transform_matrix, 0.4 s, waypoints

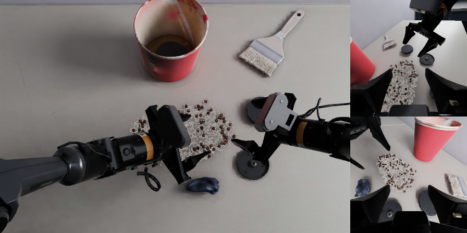R 315 -161 82, 41 66 -63, 87 -48 7, 94. L 272 -41 111, 40 -75 -53, -91 -41 -10, 79. Camera -2 -8 850, 40 1 -92, 0 -100 -1
right matrix: 0.258 0.873 0.414 0.315 0.573 -0.483 0.662 -0.161 0.777 0.066 -0.625 0.082; gripper: 0.094
left matrix: 0.141 -0.905 0.402 0.272 -0.520 -0.413 -0.748 -0.041 0.843 -0.104 -0.528 0.111; gripper: 0.079

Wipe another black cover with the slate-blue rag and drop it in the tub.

right matrix: 0.516 0.692 0.504 0.369 0.490 -0.721 0.489 -0.211 0.702 -0.006 -0.712 0.069
left matrix: 0.036 -0.997 0.071 0.193 -0.485 -0.080 -0.871 -0.060 0.874 -0.003 -0.486 0.072; gripper: 0.078
